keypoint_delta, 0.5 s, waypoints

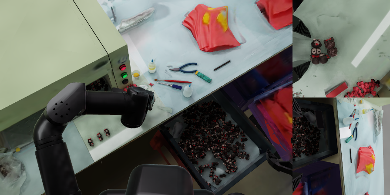R 454 941 207, -30 58 76, 92 -2 38, 94. L -40 1127 378, -1 100 1, 32 0 95, 44. Camera 1142, -1 92 38, 100 2 0

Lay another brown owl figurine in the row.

L481502505501501504498500495
